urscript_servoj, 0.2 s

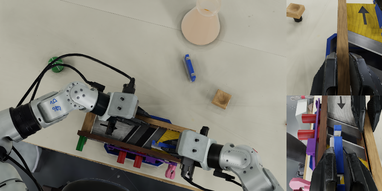R joints -41 -92 49 -27 61 4 47, 205 -73 132, 5 86 -50, 100 -6 0, 8. L joints -58 57 -54 -12 -51 22 -40, 256 -15 106, -5 -86 -50, -100 5 1, 12. Camera 102 -44 918, 25 6 -97, 22 -98 0
servoj([-0.7122, -1.6075, 0.8499, -0.4704, 1.0684, 0.0690, 0.8146]) # right
rq_move(232) # right
servoj([-1.0193, 0.9874, -0.9354, -0.2118, -0.8904, 0.3867, -0.6916]) # left
rq_move(219) # left

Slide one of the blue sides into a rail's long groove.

servoj([-0.6900, -1.5835, 0.8651, -0.4608, 1.0368, 0.0421, 0.8008]) # right
rq_move(255) # right
rq_move(255) # left
